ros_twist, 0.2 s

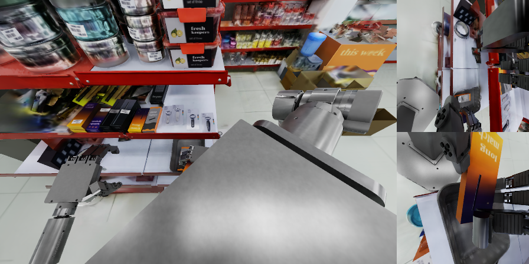R 275 -213 131, -3 27 -96, -100 -1 3, 59, tips -58 -63 138, -80 -135 144, -53 -149 141, -6 -90 64. L 397 81 402, 5 -26 -96, 95 -29 13, 108, tips -60 57 144, -86 178 129, -65 205 125, -11 105 32. Base. Head -45 55. Camera 43 -43 878, 42 -40 -81, -70 -71 -2

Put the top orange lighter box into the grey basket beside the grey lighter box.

right_twist: {linear: {x: 0.022, y: -0.036, z: -0.038}, angular: {x: 0.09, y: 0.08, z: 0.10}}
right_gripper: {position: 0.038}
right_thumb: {thumb_x: 0.000, thumb_y: 0.000, thumb_z: 0.000}
right_index: {index_x: 0.000, index_y: 0.000, index_z: 0.000}
right_middle: {middle_x: 0.000, middle_y: 0.000, middle_z: 0.000}
right_ring: {ring_x: 0.000, ring_y: 0.000, ring_z: 0.000}
left_twist: {linear: {x: 0.000, y: 0.000, z: 0.000}, angular: {x: 0.00, y: 0.00, z: 0.00}}
left_gripper: {position: 0.109}
left_thumb: {thumb_x: 0.000, thumb_y: 0.000, thumb_z: 0.000}
left_index: {index_x: 0.000, index_y: 0.000, index_z: 0.000}
left_middle: {middle_x: 0.000, middle_y: 0.000, middle_z: 0.000}
left_ring: {ring_x: 0.000, ring_y: 0.000, ring_z: 0.000}
cmd_vel: {linear: {x: 0.000, y: 0.000}, angular: {z: 0.00}}
head: {pan: 0.00, tilt: 0.00}
